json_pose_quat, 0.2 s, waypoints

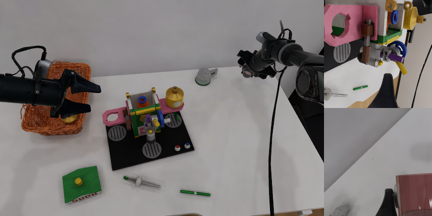R 613 -406 87, 52 -10 -85, -58 -77 -27, 58. L 396 134 243, 18 -83 -53, 12 -52 85, 66. Camera 8 -5 695, 60 -7 -80, -11 -99 0
{"right": {"position": [0.613, -0.406, 0.087], "rotation": [0.049, -0.899, 0.339, -0.273], "gripper": 0.058}, "left": {"position": [0.396, 0.134, 0.243], "rotation": [0.483, 0.869, 0.097, 0.047], "gripper": 0.066}}

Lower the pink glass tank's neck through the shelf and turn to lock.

{"right": {"position": [0.612, -0.406, 0.098], "rotation": [0.050, -0.898, 0.339, -0.276], "gripper": 0.017}, "left": {"position": [0.396, 0.134, 0.244], "gripper": 0.065}}
